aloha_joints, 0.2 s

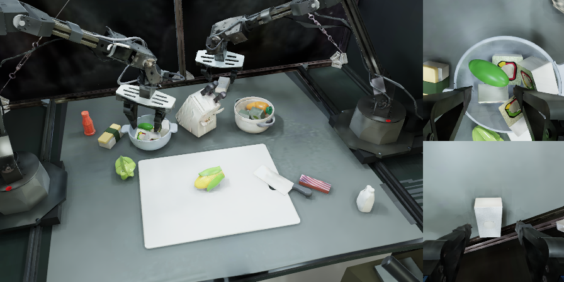R joints -39 34 -6 -27 59 94, 376 -124 33, 36 -17 -92, 48 88 2, 63. L joints 22 12 23 8 59 -45, 150 157 54, 9 11 -99, -46 -87 -14, 48. Camera -673 174 708, 73 -18 -66, -24 -97 0
[0.390, 0.209, 0.401, 0.145, 1.038, -0.786, 0.75, -0.686, 0.585, -0.102, -0.463, 1.022, 1.642, 1.00]

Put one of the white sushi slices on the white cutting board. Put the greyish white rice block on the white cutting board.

[0.392, 0.211, 0.407, 0.148, 1.031, -0.788, 0.74, -0.683, 0.606, -0.094, -0.465, 1.019, 1.643, 1.00]
